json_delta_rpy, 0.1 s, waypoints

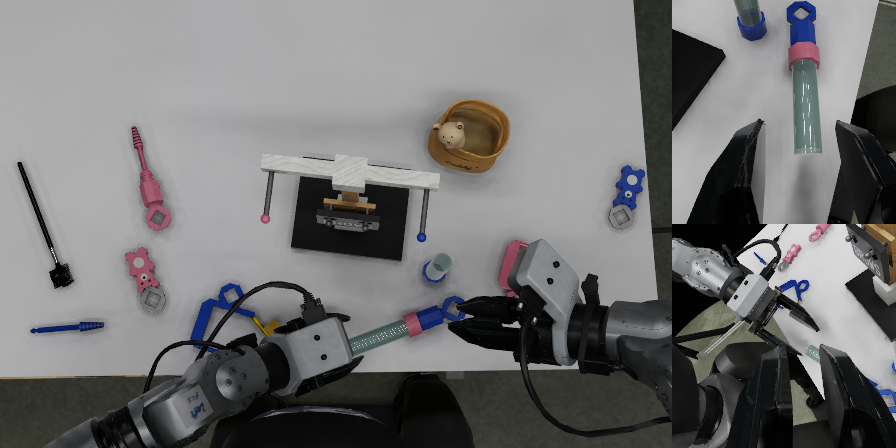R 172 -120 202, 15 86 -49, 77 -42 -49, 17. L 161 -13 50, 28 -74 -62, -94 -33 -3, 39. Camera 109 0 1028, 18 0 -98, -1 -100 0

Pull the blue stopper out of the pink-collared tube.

{"right": {"position": {"x": 0.1, "y": 0.2, "z": 0.2}, "rotation": {"roll": 0.3, "pitch": 0.0, "yaw": -0.2}, "grip": 0.22}, "left": {"position": {"x": -8.0, "y": -2.6, "z": -10.1}, "rotation": {"roll": 1.6, "pitch": 1.0, "yaw": 0.7}, "grip": 0.48}}
